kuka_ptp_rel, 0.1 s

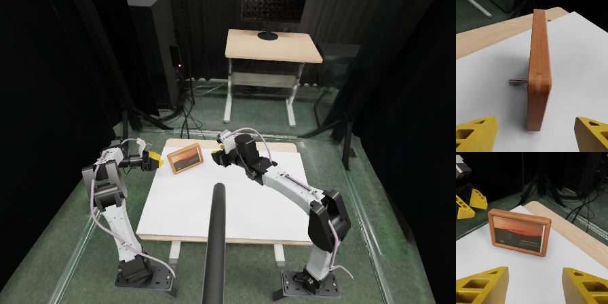R joints 39 106 87 -5 -7 -3, 427 60 278, 63 67 -40, 73 -69 0, 39. L joints 24 131 100 -53 69 61, 476 352 134, 42 -83 -36, -77 -54 35, 57. Camera -117 21 914, 64 0 -76, 3 -100 3

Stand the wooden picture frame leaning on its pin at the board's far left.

R: GRIP(39.7)
L: PTP_REL {A1 -0.03, A2 0.07, A3 -0.09, A4 0.08, A5 -0.10, A6 -0.04}
L: GRIP(57.8)
